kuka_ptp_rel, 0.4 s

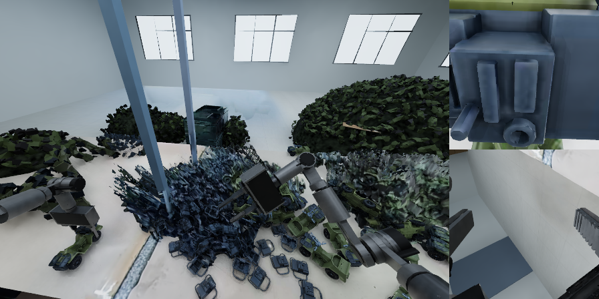R joints 154 -83 -117 -62 94 101 41, 448 -18 348, -30 82 -48, -8 -52 -85, 70. L joints -134 -50 143 -43 -63 73 5, 539 644 44, -8 1 -100, -5 -100 0, 78. Torso joints 644. Base. Camera 137 1 787, 85 -1 -53, 0 -100 1

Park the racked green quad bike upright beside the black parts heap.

R: GRIP(69.3)
L: PTP_REL {A1 0.01, A2 -0.32, A3 -0.03, A4 0.58, A5 0.08, A6 -0.33, A7 0.76}
L: GRIP(37.0)
